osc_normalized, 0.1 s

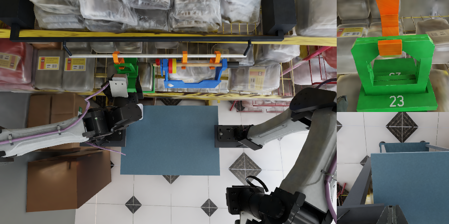R -191 -201 214, -17 10 -98, 0 100 10, 0. L 203 166 172, 96 -3 -29, -3 -100 -1, 87. Camera 0 -4 775, 13 2 -99, 1 -100 -2

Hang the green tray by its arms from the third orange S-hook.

[0.000, 0.000, 0.000, 0.000, 0.000, 0.000, 1.00, -0.030, 0.002, 0.010, -0.012, -0.005, 0.005, -0.96]
